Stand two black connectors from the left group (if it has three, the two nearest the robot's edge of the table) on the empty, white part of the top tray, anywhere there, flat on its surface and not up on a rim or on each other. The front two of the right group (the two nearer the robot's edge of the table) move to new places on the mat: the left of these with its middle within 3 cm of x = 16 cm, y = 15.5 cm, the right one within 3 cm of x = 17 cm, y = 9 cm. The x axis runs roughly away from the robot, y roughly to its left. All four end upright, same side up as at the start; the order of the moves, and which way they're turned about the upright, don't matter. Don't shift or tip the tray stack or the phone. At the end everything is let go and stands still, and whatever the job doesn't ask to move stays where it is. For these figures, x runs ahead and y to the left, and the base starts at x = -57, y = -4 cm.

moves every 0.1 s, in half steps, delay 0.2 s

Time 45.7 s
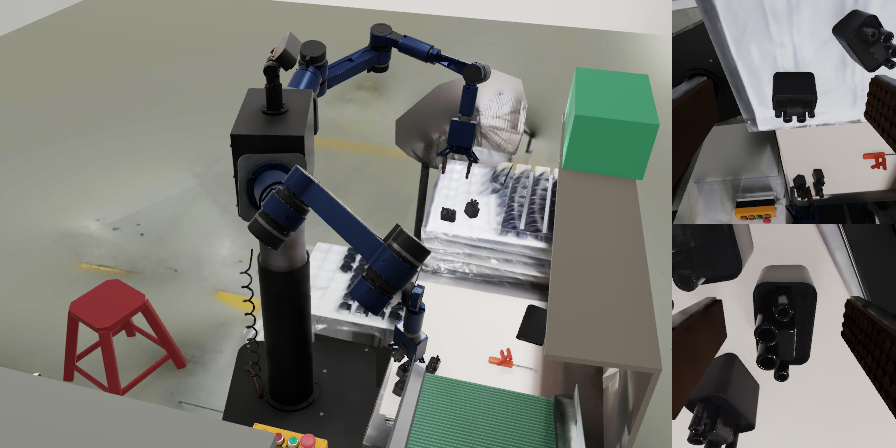C535 R545831557500597524437481575058 L595765701488596473591500459070 E500545

R500500500500500498489
R500500500500500500489
R500502500500500500489
R500502500500500500489
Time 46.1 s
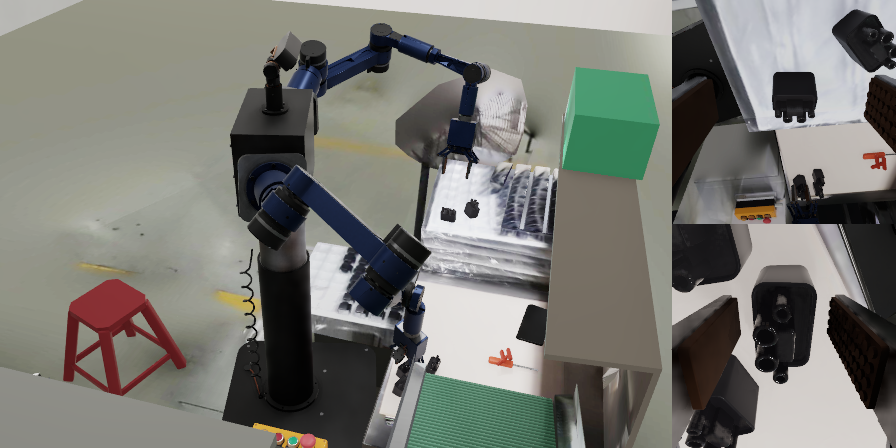C535 R545831557500597524437481575044 L595765701488596473591500459070 E500545

R498500500500500500489
R502500500500500498489
R500500500500500500489
R500500500500500500495
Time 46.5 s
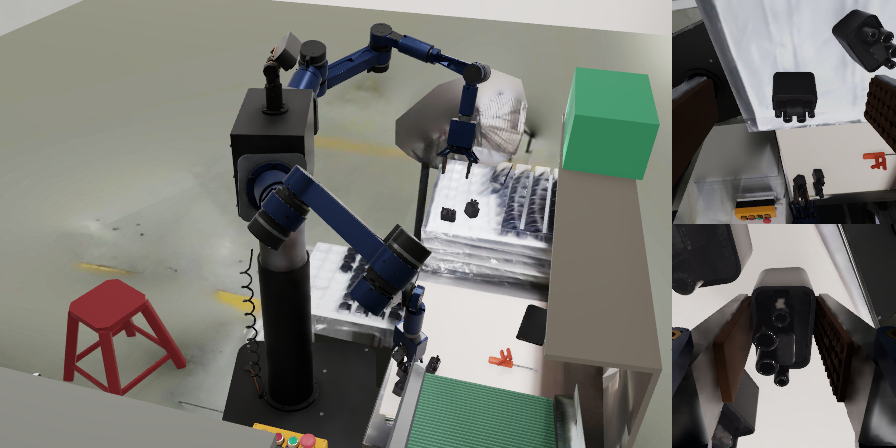C535 R545831557500597524436482575030 L595765701488596473591500459070 E500545

R502500500500500500495
R500488500500500500495
R500476500500500500505
R500474500
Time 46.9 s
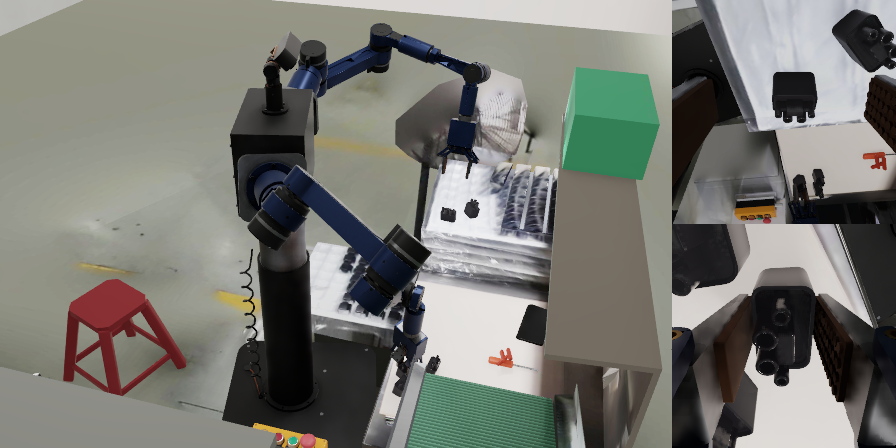C535 R545831557500597524436481575029 L595765701488596473591500459070 E500545

R502472500
R502474500
R502476500
R502474500
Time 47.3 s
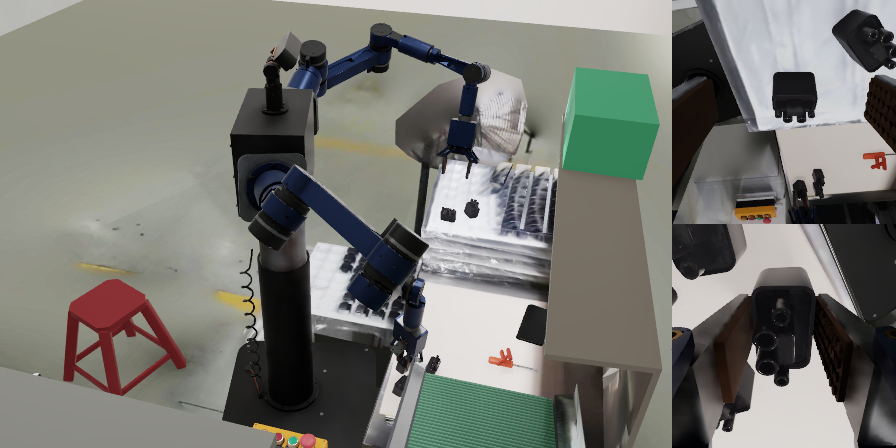C535 R545826557500597524437481575029 L595765701488596473591500459070 E500545

R502472500
R502472500
R502474498
R502486498
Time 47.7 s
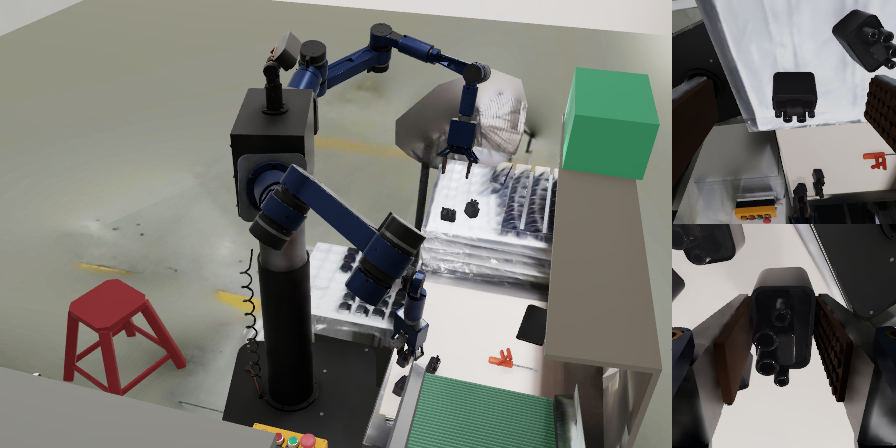C535 R545820557500597524437481575029 L595765701488596473591500459070 E500545

hold
hold
hold
R504502506
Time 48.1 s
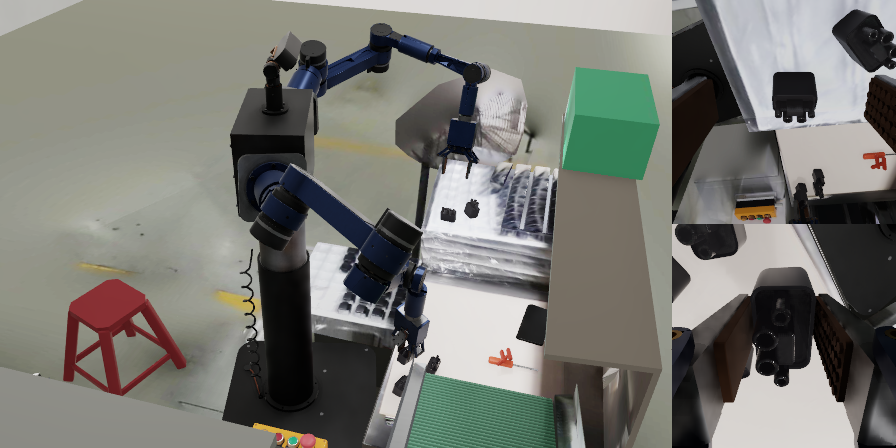C535 R545817557500597524437481575029 L595765701488596473591500459070 E500545

R519508519
R536514536500502500500
R551518557502504500500
R558520577
R565520591500504500500
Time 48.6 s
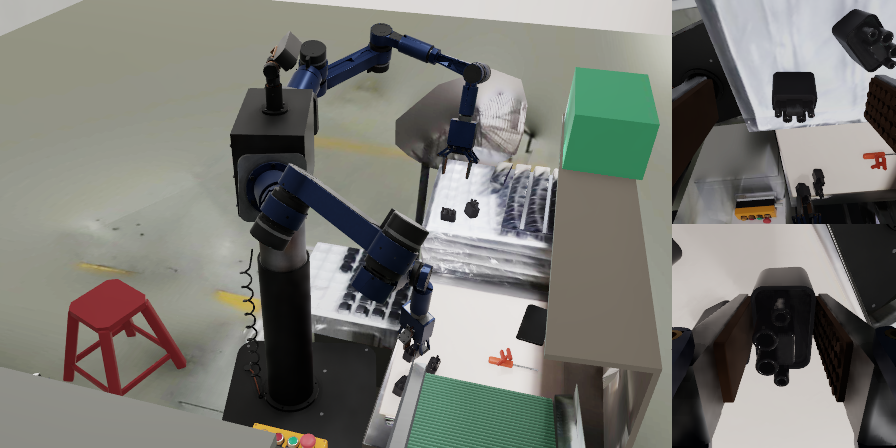C535 R551819562500597524438481576029 L595765701488596473591500459070 E500545

R562516611500504500500
R561510619500504500500
R553504625500504500500
R539500632502502500500
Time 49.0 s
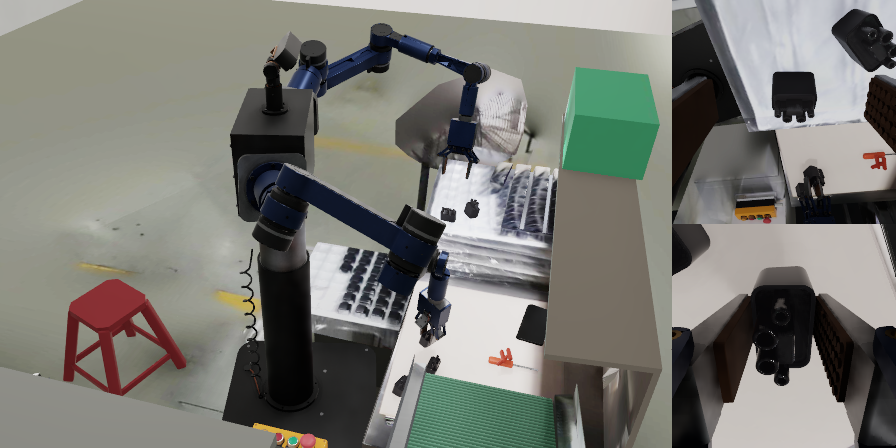C535 R565823582501597524441481578030 L595765701488596473591500459070 E500545

R527496627502502500500
R516494611
R507492596500502500500
R502492572
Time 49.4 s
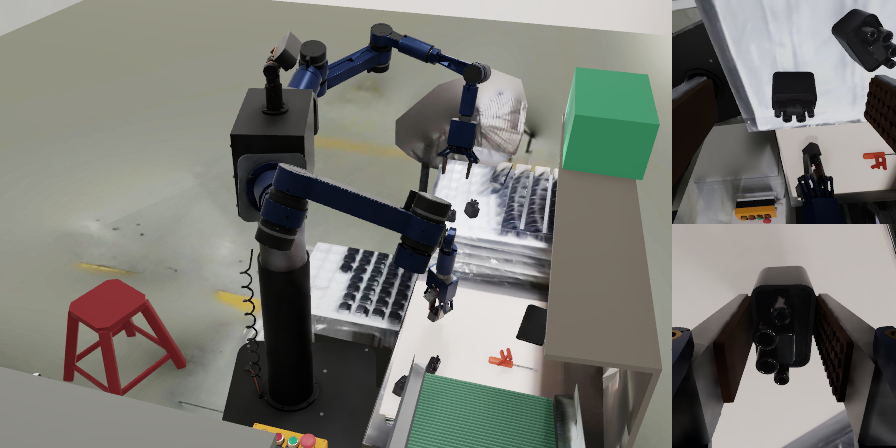C535 R573823608501597525443481580030 L595765701488596473591500459070 E500545

R496494544
R497498518
hold
hold
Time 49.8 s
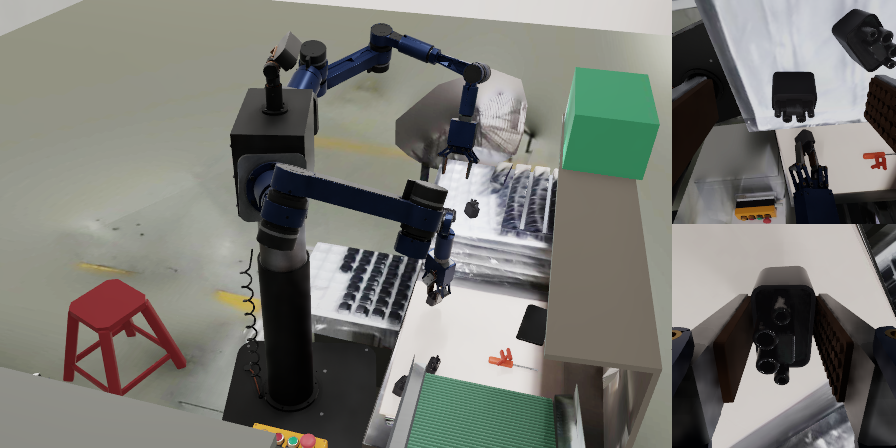C535 R573822621502597525443481580030 L595765701488596473591500459070 E500545

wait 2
R504512500
R506524500
R506526500
R506526502
